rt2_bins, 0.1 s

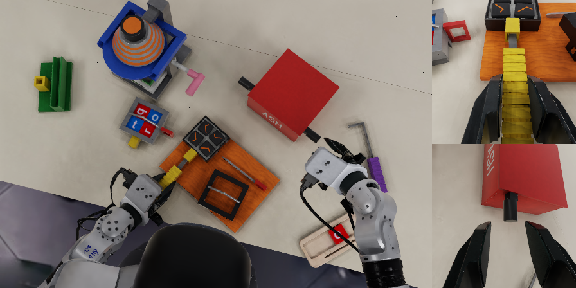R 314 -185 78, 63 47 -61, 78 -40 49, 33. L 200 96 22, 77 -41 -50, -48 -88 -1, 20. Camera 85 -28 911, 23 5 -97, 21 -98 0

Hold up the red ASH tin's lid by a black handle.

0 128 128 128 128 128 128 149 128 128 128 128 128 128 236
